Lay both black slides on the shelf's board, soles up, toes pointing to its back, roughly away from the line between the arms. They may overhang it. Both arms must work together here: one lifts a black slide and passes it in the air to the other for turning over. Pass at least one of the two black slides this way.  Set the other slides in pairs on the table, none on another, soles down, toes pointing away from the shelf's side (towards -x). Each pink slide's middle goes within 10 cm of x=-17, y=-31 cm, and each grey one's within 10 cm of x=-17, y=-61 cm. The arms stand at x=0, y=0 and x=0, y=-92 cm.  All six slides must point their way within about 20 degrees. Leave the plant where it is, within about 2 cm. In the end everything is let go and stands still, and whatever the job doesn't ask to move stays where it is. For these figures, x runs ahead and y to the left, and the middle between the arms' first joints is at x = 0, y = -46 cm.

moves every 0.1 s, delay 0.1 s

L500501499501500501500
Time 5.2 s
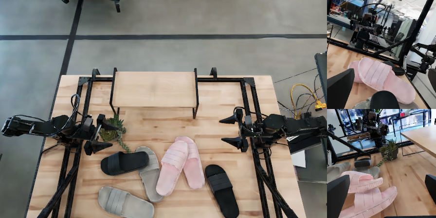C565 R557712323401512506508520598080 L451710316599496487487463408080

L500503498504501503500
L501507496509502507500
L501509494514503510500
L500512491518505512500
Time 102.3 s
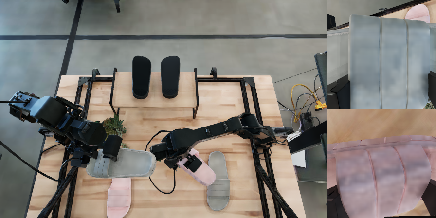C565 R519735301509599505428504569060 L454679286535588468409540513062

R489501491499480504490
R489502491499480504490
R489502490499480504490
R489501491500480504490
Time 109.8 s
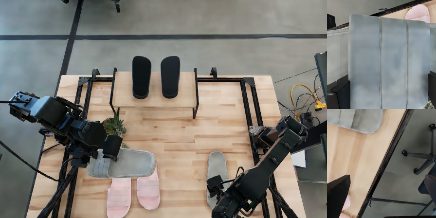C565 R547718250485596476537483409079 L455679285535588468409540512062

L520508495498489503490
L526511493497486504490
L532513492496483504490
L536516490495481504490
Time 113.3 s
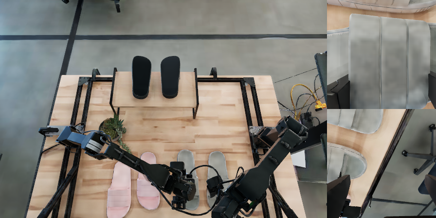C565 R547718250485596476537483409079 L522751272545589498499498400062

L500504500500500500518
L500502501500500500518
L499502500500500500516
L500502500
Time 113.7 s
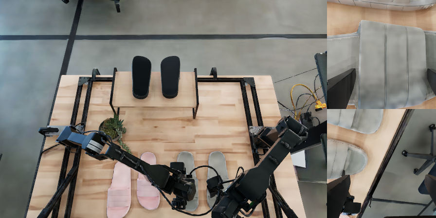C565 R547718250485596476537483409079 L522753272545589498499498400078

L498498501
L496493500
L491484500
L487476500
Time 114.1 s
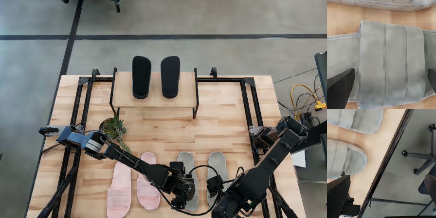C565 R547718250485596476537483409079 L522751272545589498499499400079

L488467499499500499500
L490463499498500498500
L494459500497501497500
L497458500497501496500
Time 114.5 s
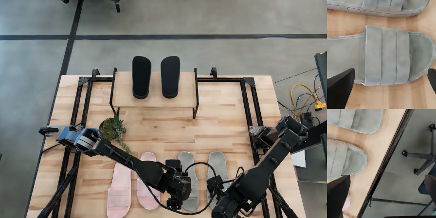C565 R547718250485596476537483409079 L518738271547588497499497400079

L498464499497501496500
L497469499498500497500
L498481499
L499491500
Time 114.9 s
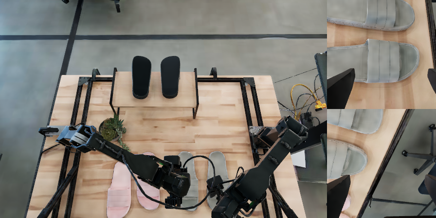C565 R547718250485596476537483409079 L517724271551586494498494400079

L500497500
hold
hold
hold
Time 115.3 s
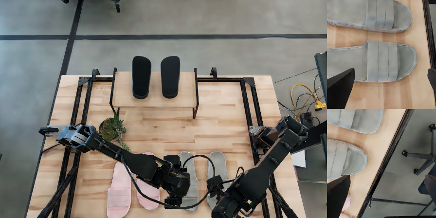C565 R547718250485596476537483409079 L517722271551586493498494400079

hold
hold
hold
hold
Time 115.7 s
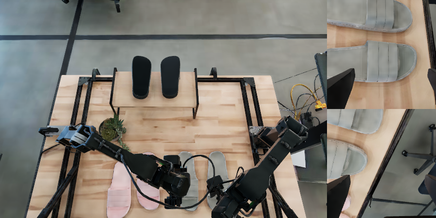C565 R547718250485596476537483409079 L517722271551586493498494400079

hold
hold
hold
hold
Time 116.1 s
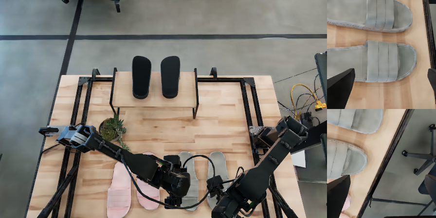C565 R547718250485596476537483409079 L517722271551586493498494400079

hold
hold
hold
hold
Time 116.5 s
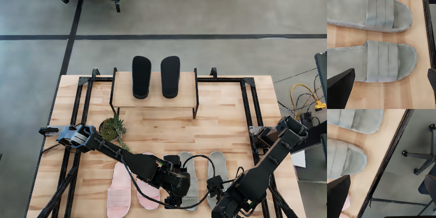C565 R547718250485596476537483409079 L517722271551586493498494400079

done
